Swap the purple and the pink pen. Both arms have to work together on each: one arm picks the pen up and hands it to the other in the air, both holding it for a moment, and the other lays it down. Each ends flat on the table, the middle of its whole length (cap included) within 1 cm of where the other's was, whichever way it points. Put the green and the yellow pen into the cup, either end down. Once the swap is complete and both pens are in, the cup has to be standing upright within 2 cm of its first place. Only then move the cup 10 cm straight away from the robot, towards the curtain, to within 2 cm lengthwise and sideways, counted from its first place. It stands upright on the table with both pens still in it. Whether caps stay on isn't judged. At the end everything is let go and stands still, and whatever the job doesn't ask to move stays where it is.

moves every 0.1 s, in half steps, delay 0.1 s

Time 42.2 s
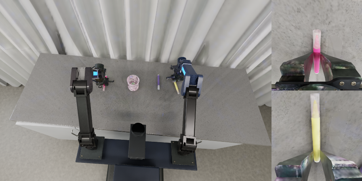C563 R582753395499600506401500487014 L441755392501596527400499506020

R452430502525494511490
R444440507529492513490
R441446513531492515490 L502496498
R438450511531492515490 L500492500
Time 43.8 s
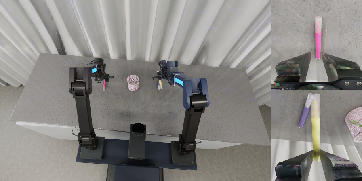C563 R542720392468575559407487467014 L443743395501597526400499507026

R436444507531492517490 L509466514498500500500
R436440505531492517490 L509466514
R434438503533494516490 L509468514
R436440503531494515490 L508476510
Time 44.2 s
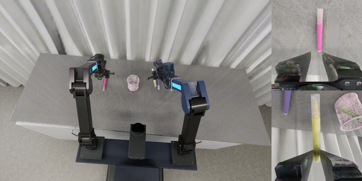C563 R531712392460561568410485460014 L444737398501597526400500507026

R438438505531494515490 L508480510
R438436503533494516490 L508482508496498500500
R440438503531494517490 L506484506
R438438501531494517490 L504488504
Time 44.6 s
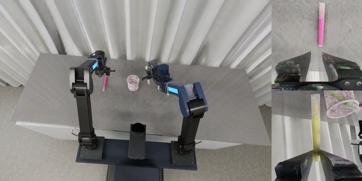C563 R520704391452546575413485453014 L446733401502597525400500507026

R438438501531494515490 L504490504
R450450500527494513490 L504492504
R456464500525496511490 L504496502
R460476498521498511490
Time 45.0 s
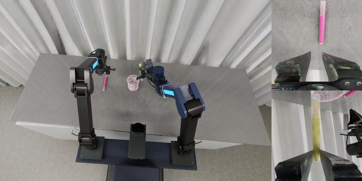C563 R509697391446530578416487447014 L446731402502597525400500507026

R458478496519496511490
R468478500516496509490
R484490501514498507490
R492500502512500505490
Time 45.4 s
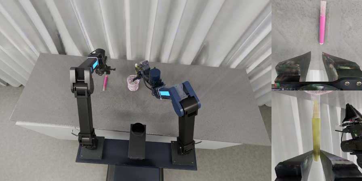C563 R503696390443521579418488444014 L446731401502597524400500506026

R494504500510500506490
R494502500510498506490
R494500500510498508490
R494500500510498508490
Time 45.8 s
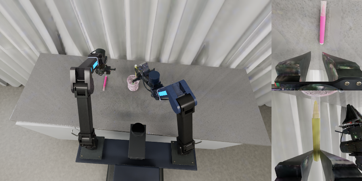C563 R503699391442517580418489443014 L446731401502597524400500506026

R496500498510498506490
R496494498506498504490
R496488498504498504490
R496488500
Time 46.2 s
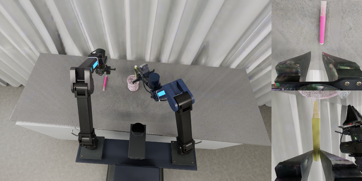C563 R503701391442514580419489443014 L447731401502597524400500506026

R496488500
R498488500
R498488500
R498490500
R498494500
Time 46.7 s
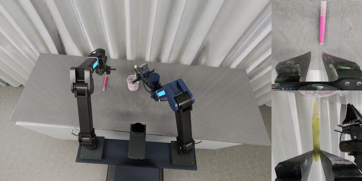C563 R502700391441512580419489442014 L447731401502597524400500506026

R500496500
hold
hold
hold
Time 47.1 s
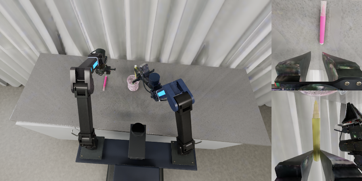C563 R502699391441512580419489442014 L447731401502597524400500506026

hold
R500518500 L508498498
R500538502 L516496495502502500500
R502560502 L528494493502506500500
R502566504 L534488494504506498500
R502564504 L534484496506506498500
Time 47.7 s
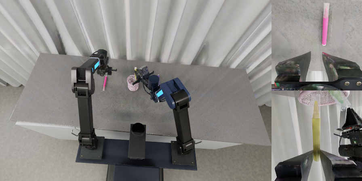C563 R502707391441512580419489442014 L450732400501597524400499508026

R502564504 L534486494506506498500
R500564502 L536486494506506498500
R500564502 L538486494506506498500
R502550502 L538486494508506498500
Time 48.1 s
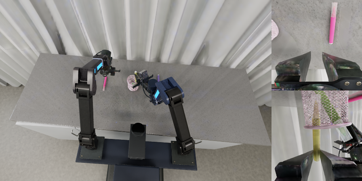C563 R502719392441512580419489442014 L456730399503596526401500512026

R502538500 L536486494506506498500
R502520500502500500514 L534486496506506498500
R502514500500500500512 L534486496506506498500
R500508500500500500510 L536486494506506498500
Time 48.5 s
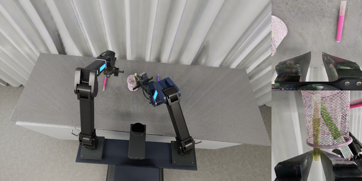C563 R503725392441511580419489442019 L463728397505596529401500516026

R500508498 L536486494506504498500
R502508498 L536486494506504500500
R502510498 L534486494508506500500
R511496485 L536486494508506498500
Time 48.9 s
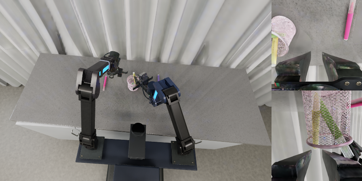C563 R502725392441510580419489442025 L470727396507595531402500520026

R523480473 L534486496506506498500
R539464472 L534486496506504498500
R549458478 L536486494506506500500
R559470483502500500540 L536486494506506500500
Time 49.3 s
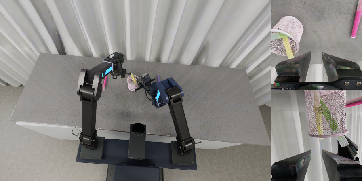C563 R508721388441511580419489442025 L476725394509594533403500524026

R561476485502500500540 L536488494506506498500
R562482489500500500540 L534490492506504498500
R562484491502500498527 L534490494506504498500
R562484493502498498515 L534496494506504500500
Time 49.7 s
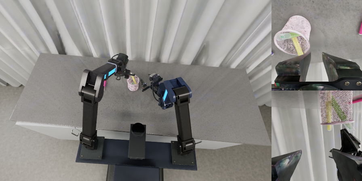C563 R520717385442511581419488443074 L483724393510593534404500528026

R564486495502498498505 L532504496506504500500
R564486495 L518510499
R560488493 L508516502
R536492494 L498514502
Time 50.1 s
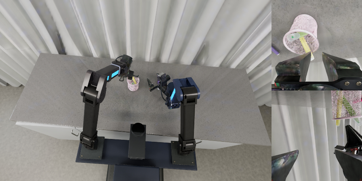C563 R533715385442511581419488443084 L488725392512592537405500531026

R530494495 L498506502
R530494495
R536492496
R526494497
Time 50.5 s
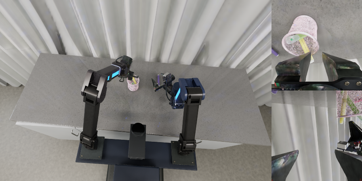C563 R539713384442511581419489443084 L488727392511592536405500530026

R520498497
R518498497
R516498497
R514498497
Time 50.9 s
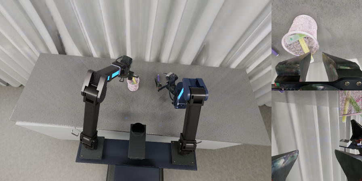C563 R544713384442510580419489443084 L488727392511592537405500530026

R514500497
R516498497
R512498497
R506500498
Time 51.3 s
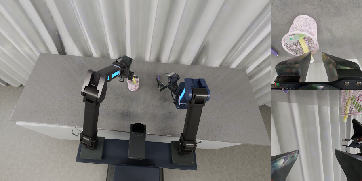C563 R546712384441510580419489443084 L488727392511592537405500530026

hold
hold
hold
L500514500
L500528500
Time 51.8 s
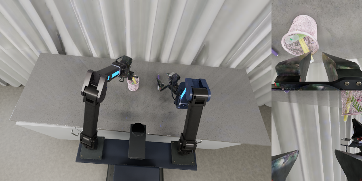C563 R547712383441511580419489442084 L488727392511592537405500530026

L500540500
L500544498
L500536500
L500526502
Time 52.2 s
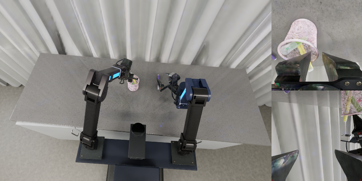C563 R547712383441511580419489442084 L488733391511592537405500530026

L500516502502500500474
L500512500500500500474
L502508500500502500487
L502508498
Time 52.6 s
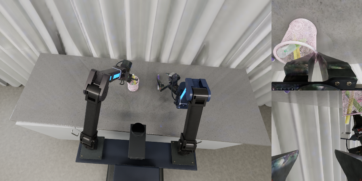C563 R547712383441511580419489442084 L488735392511592538404500529006

L502506498
L502506498
L502484502
L500462508
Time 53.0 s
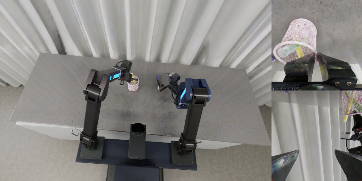C563 R547712383441511580419489442084 L488735392511592538405500530006

L502460532
L505462558
L506478572
L505496566
